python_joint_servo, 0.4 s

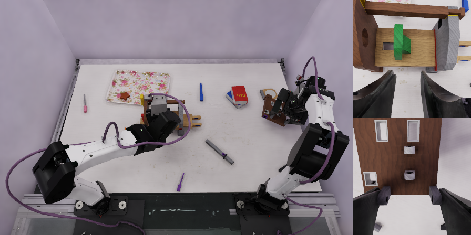R joints -25 94 74 -47 -12 3, 334 -419 120, 44 3 -90, -38 -90 -21, 76. L joints -55 81 54 -18 -44 -41, 290 75 157, 87 -2 -49, 4 -99 11, 36. Camera -189 24 952, 53 -1 -85, 0 -100 0
right.servo_j([-0.431, 1.647, 1.286, -0.817, -0.215, 0.045])
right.gripper.move(0.076)
left.servo_j([-0.953, 1.407, 0.949, -0.306, -0.771, -0.707])
left.gripper.move(0.036)

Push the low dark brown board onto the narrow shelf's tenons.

right.servo_j([-0.382, 1.694, 1.475, -1.098, -0.408, 0.285])
right.gripper.move(0.035)
left.servo_j([-0.918, 1.425, 0.970, -0.325, -0.776, -0.610])
